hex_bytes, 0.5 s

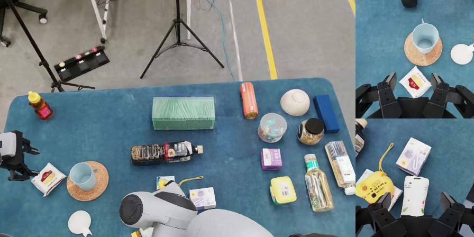R -24 1060 250, 31 93 21, 57 0 -82, 84. L -480 966 382, 33 93 17, 16 12 -98, 59. Camera 1178, -2 87 49, 100 2 0

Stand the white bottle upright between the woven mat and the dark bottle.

50B7887427888E391A2428008008008008008004C5
